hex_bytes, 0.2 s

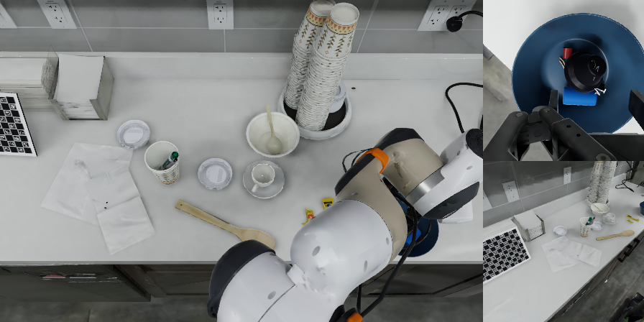R 427 954 347, 0 100 -1, 66 1 75, 71. Camera 1075, 1 89 46, 100 -1 0

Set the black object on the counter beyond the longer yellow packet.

80E7EE93A80C8098342F1
